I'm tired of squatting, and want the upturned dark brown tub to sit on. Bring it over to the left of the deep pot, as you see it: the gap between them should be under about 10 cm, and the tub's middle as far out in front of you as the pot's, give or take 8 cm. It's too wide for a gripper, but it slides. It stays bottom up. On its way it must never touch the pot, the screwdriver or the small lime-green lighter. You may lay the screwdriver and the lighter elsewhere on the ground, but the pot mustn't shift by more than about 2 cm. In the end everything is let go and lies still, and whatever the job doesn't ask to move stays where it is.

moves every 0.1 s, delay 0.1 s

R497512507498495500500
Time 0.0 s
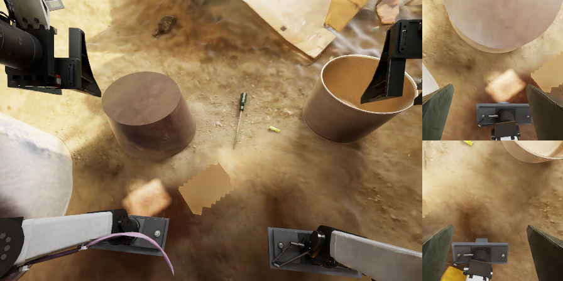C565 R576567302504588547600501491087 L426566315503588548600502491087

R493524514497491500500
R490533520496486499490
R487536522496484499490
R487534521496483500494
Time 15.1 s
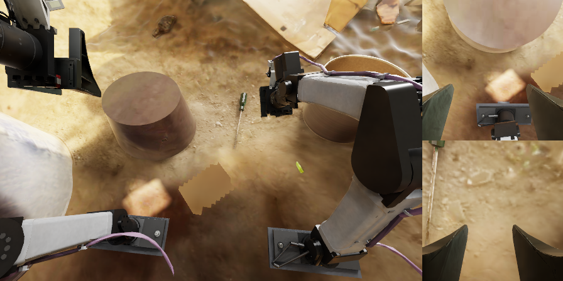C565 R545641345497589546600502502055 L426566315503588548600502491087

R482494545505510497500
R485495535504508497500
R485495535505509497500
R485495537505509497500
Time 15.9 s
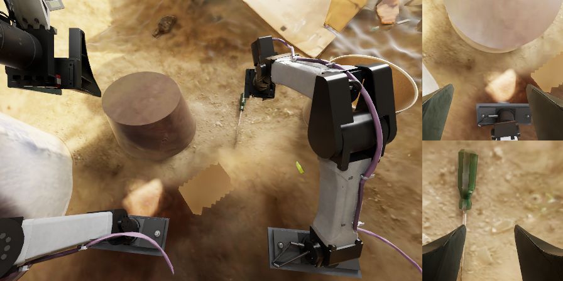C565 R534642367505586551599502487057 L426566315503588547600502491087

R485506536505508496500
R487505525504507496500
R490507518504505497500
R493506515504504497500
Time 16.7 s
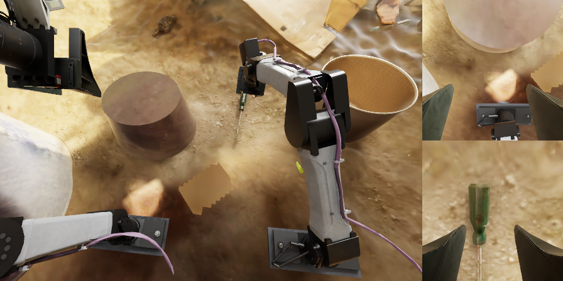C565 R530650378510584553598501479057 L426566315503588547600502491087

R493502511503502497500
R493502510503502497500
R493503510503502497500
R494502508503501497500
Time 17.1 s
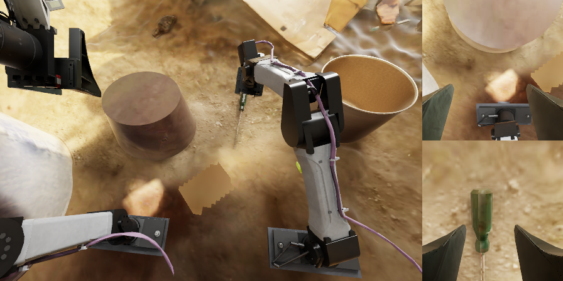C565 R529652379511584553597501478057 L426566315503588547600502491087

R495499507503501497500
R495497507503501497500
R495496507503501497500
R495496507503501497500
R495496507503501497500
R495496507503500497500
R495497506503500497500
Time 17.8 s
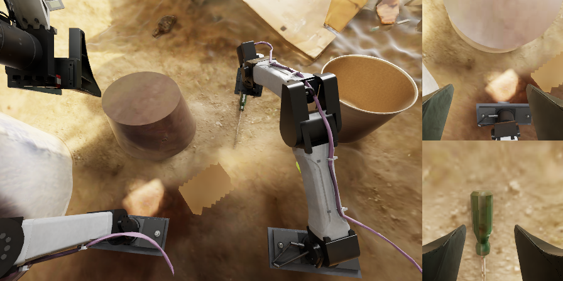C565 R529653380512584553597501477057 L426566315503588547600502491087

R495497506503500497500
R495497506502500497500
R495497505502500497500
R495497505502500497500
R495497505502500497500
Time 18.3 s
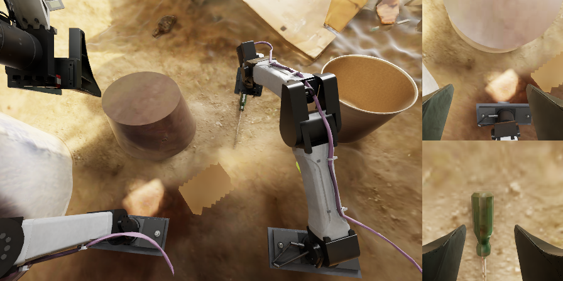C565 R529652380512584554597501477057 L426566315503588547600502491087

R495497505502500497500
R495497505502500497500
R495497505502500497500
R495497505502500497500
R496498503501500497500
R498499501
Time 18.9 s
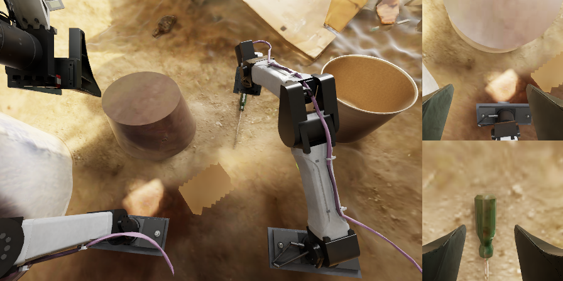C565 R528652381512583555597501477057 L426566315503588547600502491087

hold
R502500500
R502501500
hold
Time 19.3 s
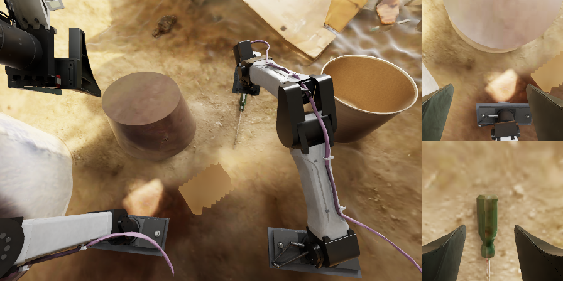C565 R527652381514582555597499477057 L426566315503588547600502491087

hold
R502515496498500500500
R502527492497500499500
R503530491496500499500
R503533489495500499500
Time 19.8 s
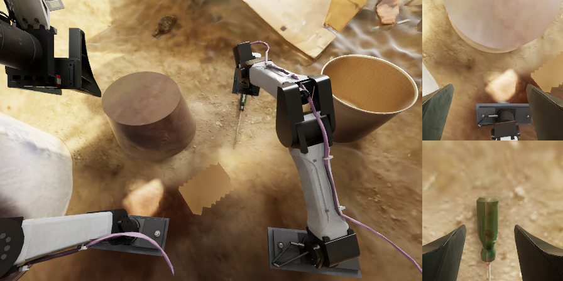C565 R527654381514582555597499477057 L426566315503588547600502491087

R502533491496500499500
R502525492
R502522491
R501520492
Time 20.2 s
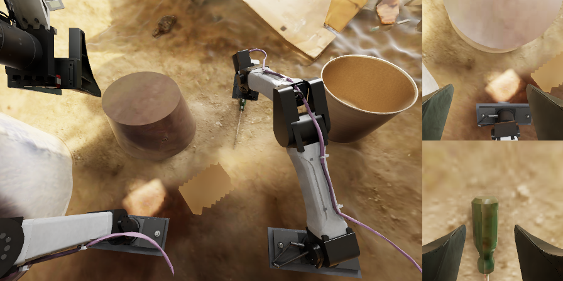C565 R527661381514583554597498477057 L426566315503588547600502491087

R501519493
R502520491
R500511497499500500500
R499502502502500500500
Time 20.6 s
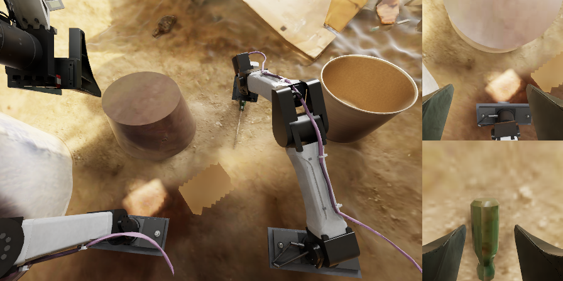C565 R527663381514583554597498477057 L426566315503588547600502491087

R498499503
hold
hold
hold
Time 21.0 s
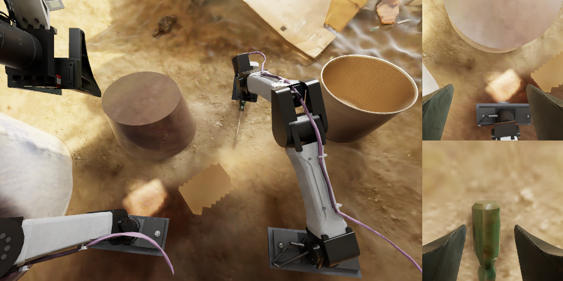C565 R527663382514582555597499477057 L426566315503588547600502491087

R500501499500500500460
R500501499500500500460
R500501499500500500460
R500501499500500500470
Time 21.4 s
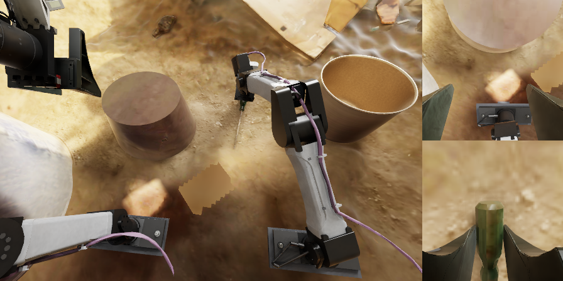C565 R527663382514582555597499477030 L426566315503588547600502491087

R500501499500500500470
R501501499500500500470
R499477501502500501490
R497454503504500502490
R496435506506500502490
R494416511509500503490
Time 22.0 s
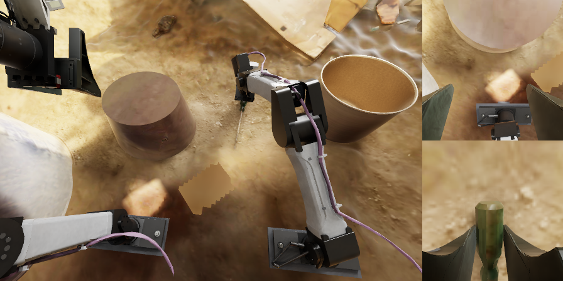C565 R527663380514583553597498477031 L426566315503588547600502491087

R493421516512500504490
R493432519513500504490
R496456511508501503490
R498474506505501502490
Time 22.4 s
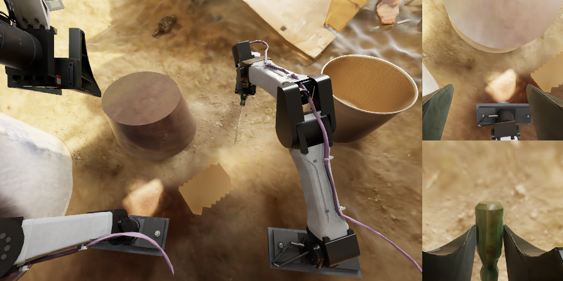C565 R526651381514582556597499477031 L426566315503588547600502491087

R499481503503501501490
R499485501
R500488500502500501490
R500491499501500500490
R500493498500500500490
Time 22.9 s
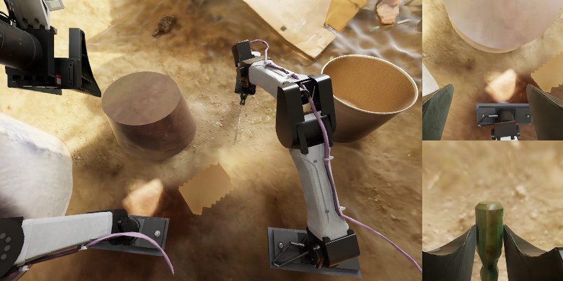C565 R526652381514582556597499477031 L426566315503588547600502491087

R501495497
R501497496499500500490
R501498496
R501496497
R501496497
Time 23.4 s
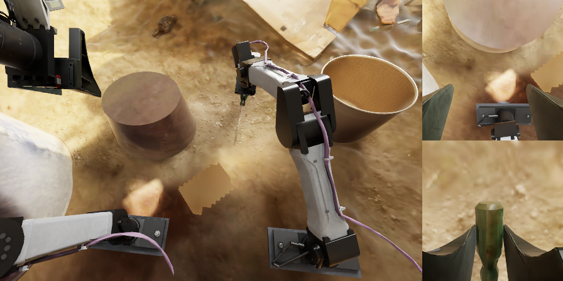C565 R526652381514582556597499477031 L426566315503588547600502491087

R501496497
R501496497
R501496497
R501496497
R500495499
R500493500
R500492502
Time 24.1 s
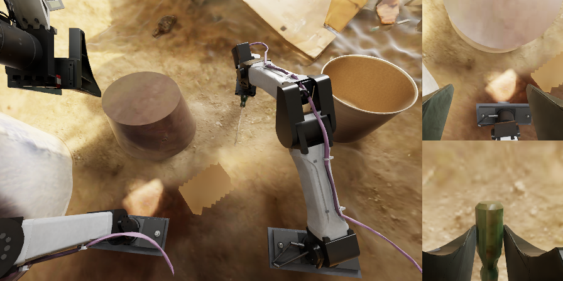C565 R527653380514583554597498477031 L426566315503588547600502491087

R499492502
R499492502
R499492502
R499492502
R500489492501501501490 L495505504498495499500
R500485482501502501490 L489511508496491498500
R499478473502504501490 L483518513494485497500
R497466472506505502490 L478523516493481496500
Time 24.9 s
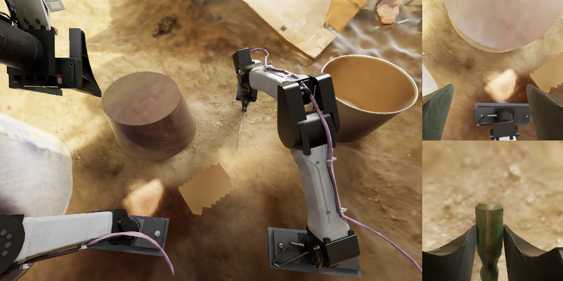C565 R528657371516586549597495476031 L424568317502589545600500496087

R496463483508505502490 L483519513494484496500
R498466481507506502490 L482518512494483496500
R500474476506506501490 L480519513495481496500
R501481476504506501490 L482516513496483497500
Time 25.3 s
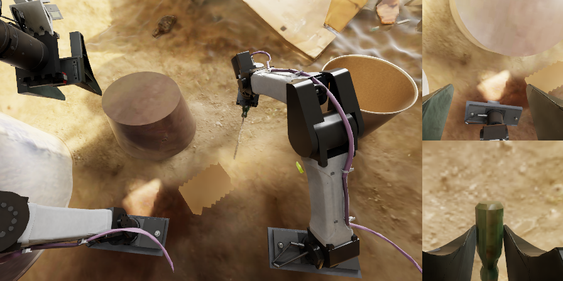C565 R528651363517585550596497473031 L419574320500592540599495511087

R500482476505506501490 L482518513495482496500
R499481473505506502490 L481519513495481495500
R500481476505506501490 L481516513496483496500
R499482476506506502490 L481516514497483496500
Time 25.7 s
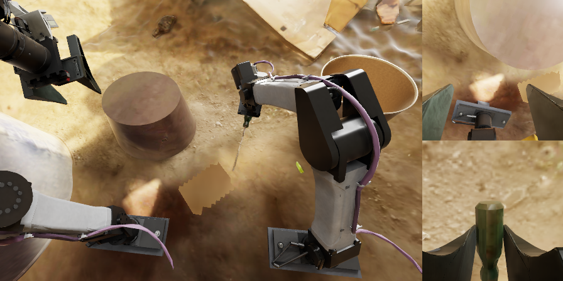C565 R529649349520585548595496468031 L413580324498594533595491531087

R500483473506506502490 L480516515497482495500
R501486475504506501490 L482513514498483496500
R500486475505506501490 L482514516498482495500
R500487472505507501490 L481512518500481495500
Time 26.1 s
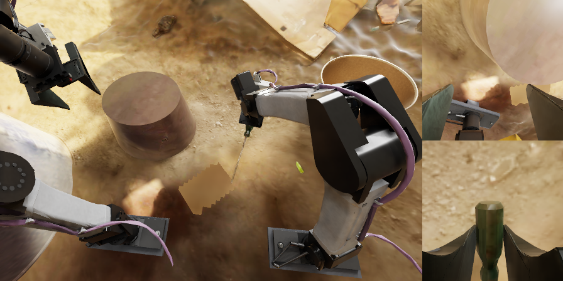C565 R529648339522585548593496464031 L408587327498596527588489546087

R500488474504506501490 L482509516501483496500
R500487475505507502490 L482511516500482495500
R501488471505507501490 L482511518501481494500
R501489475505507501490 L483510518501483495500
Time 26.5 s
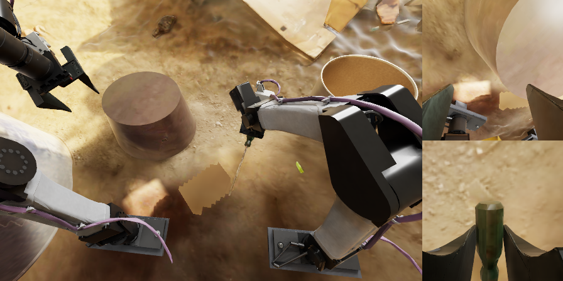C565 R530647326524585547592496460031 L402592330498597525578486561087

R500490474505507501490 L484513517501483494500
R501491470504507501490 L484514518501482493500
R502492473503507501490 L485512516502484494500
R502492472503507501490 L485516516501482494500
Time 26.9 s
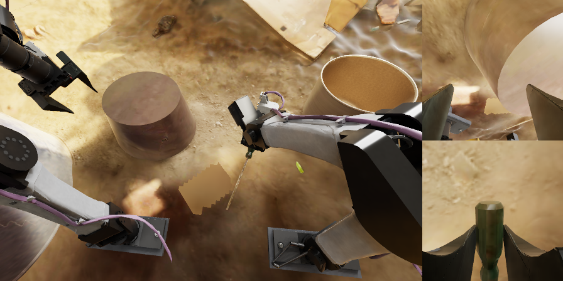C565 R530646315526585546590496456031 L397597334499597523565483574087

R502493469504508501490 L486518516501481494500
R502493472503507501490 L489518513500483494500
R502494471504507501490 L489525511498481494500
R502496469504508501490 L489531510497480493500
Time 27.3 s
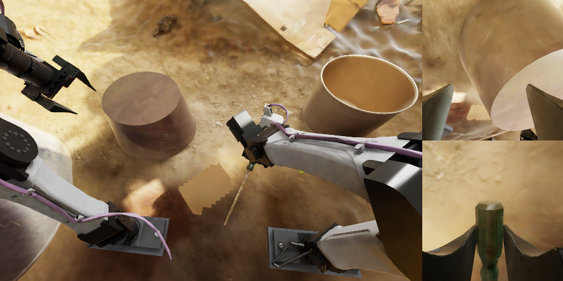C565 R531645306528585545588496453031 L393601338499597524553480582087

R502497473503507501490 L492530506497482494500
R502501475503508501490 L492536504495481493500
R503504472504508501490 L493540504495480494500
R503504476503506501490 L494534503495483495500
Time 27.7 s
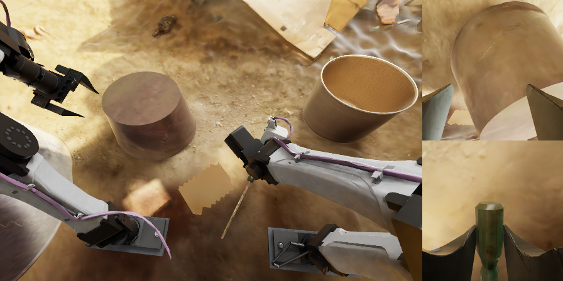C565 R531647293530585544586496449031 L390611341500598522535479591087

R503509482503506501490 L496539499493482495500
R502513486504506501490 L496541500493481496500
R501515487503505500490 L496540499493483496500
R501516490503505500490 L496544496491482496500
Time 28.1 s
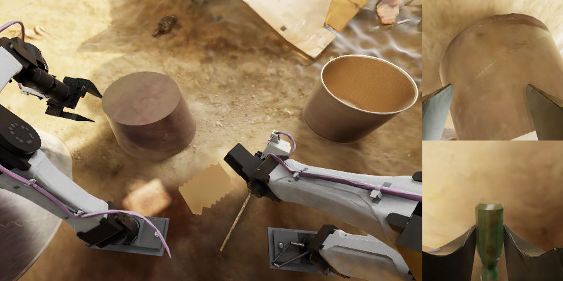C565 R532650287530585543584497446031 L390621341502598518522482596087

R502516494502505500490 L495543496492483497500
R504517493501504499490 L495541496492483498500
R504512496501503498490 L495530495493487499500
R503508498 L495525496494489499500
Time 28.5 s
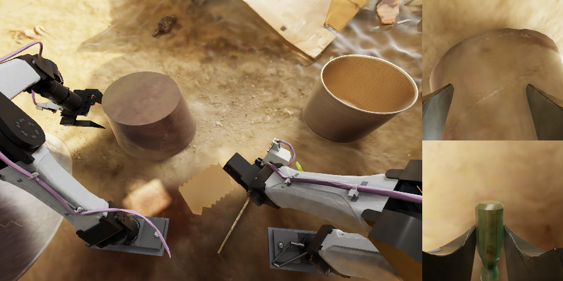C565 R532655284531585543582499443031 L390633341504599512507488599087

R502506501 L495523497495490499500
R502506501 L495525496495491499500
R503506501 L496524494495492499500
R504506501 L496521495495493499500
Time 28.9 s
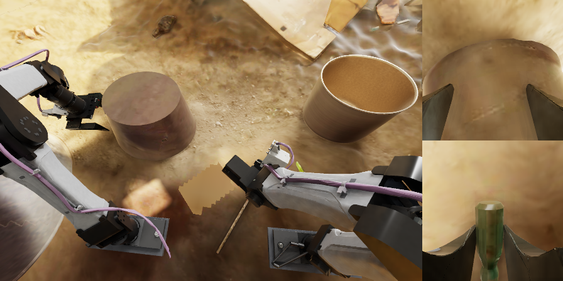C565 R532656283531585543582499443031 L390638341505599510499490600087

R504506501 L497519495496494499500
R504506500 L497519495496494500500
R504507500 L498519495496495499500
R504508501 L498519495495495499500
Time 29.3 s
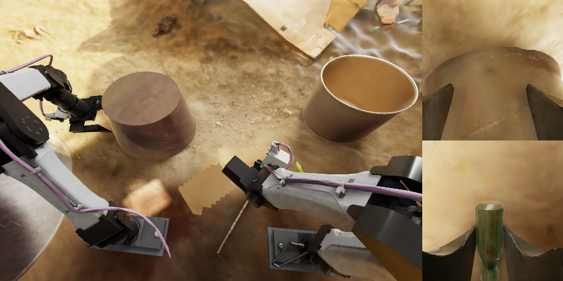C565 R532656283531584544582499443031 L389641341505600509493492599087

R504508501 L498517494495496499500
R503508500 L498514495496497500500
R502508500 L499510495497498500500
R503507500 L499510495497498500500
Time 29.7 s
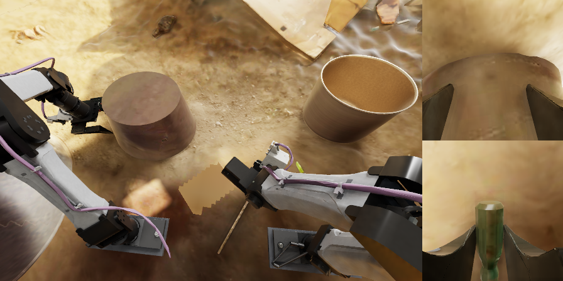C565 R532656283532584545583499444031 L389643341505600507491493599087

R503507500 L499510495497499500500
R502507500 L499509495497499500500
R502507500 L499509495497499500500
R502507500 L499509495497499500500
R502507500 L499509495497499500500
R503507500 L499509495497499500500
R502507500 L499509495497499500500
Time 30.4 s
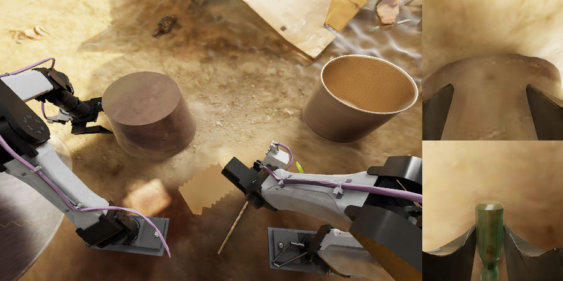C565 R532656283532584545583499444031 L389643341505600507490494599087

R502507500 L500508496
R502507500 L501505497
R502507500 L502502499
R502507500 L502501499
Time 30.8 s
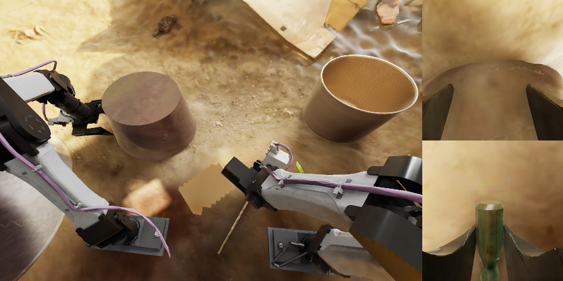C565 R532656283532584545583499444031 L388645340505600505489495599087

R502507500 L502501499
R502507500 L502501499
R502507500 L502501499
R502507500 L502501500
R502507500 L502501500
R502507500
R502507500
R502507500
R502507500499501500522 L505501502
R503507500499501500522 L509501504
R503507500499501500519 L513500508500502499500
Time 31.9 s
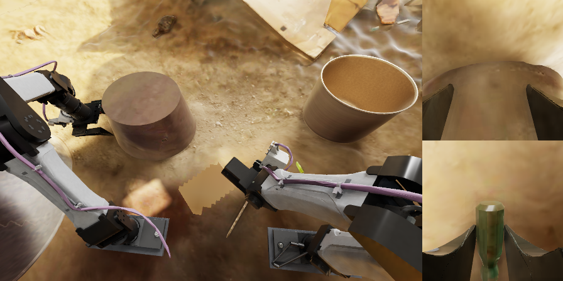C565 R531657284531583546583500444051 L388646340505600505488496599087

R504506498 L518501511
R504496498498501499507 L524497512500503499500
R504486498498501499507 L529492512501503499500
R504471500499501500515 L534489512502504497500
